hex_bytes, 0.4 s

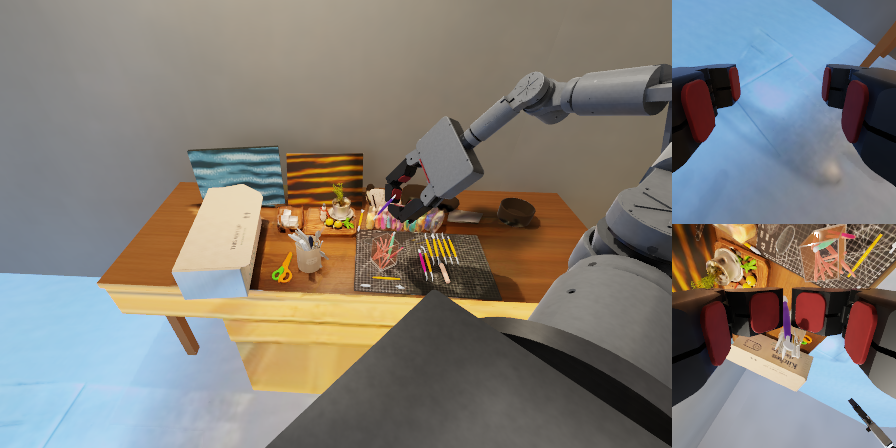R 157 563 773, -51 82 24, 19 38 -90, 2. L -728 852 121, -50 68 53, 72 -2 70, 106. Base. Head -43 39. Camera 790, 0 63 78, 100 0 0

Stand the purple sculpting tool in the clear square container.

89F9796BC6ED92ACE5FFF800800800800800800000800800800800800
